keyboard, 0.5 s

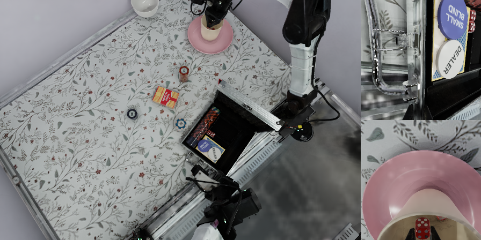R 125 678 563, -21 98 1, 53 11 84, 14. L 142 724 -30, 12 81 57, 52 -54 66, 11. Camera 759, 0 97 23, 100 0 0

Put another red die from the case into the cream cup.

R> z15 L> x11
